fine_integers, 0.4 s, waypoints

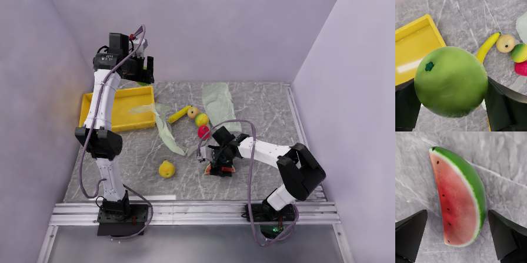R 202 -109 28, 0 38 -93, 100 5 2, 84. L 490 224 300, 66 -27 -70, -30 -95 8, 76. Camera -177 8 952, 52 -1 -85, -1 -100 1
20229,-10879,2843,-19546,-20730,-4081,8382,48982,22448,29993,27045,-3737,11082,7645

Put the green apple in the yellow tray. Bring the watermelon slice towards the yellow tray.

20008,-11175,2437,-19675,-20668,-3908,8474,49853,25646,24769,27845,-1939,9181,6899
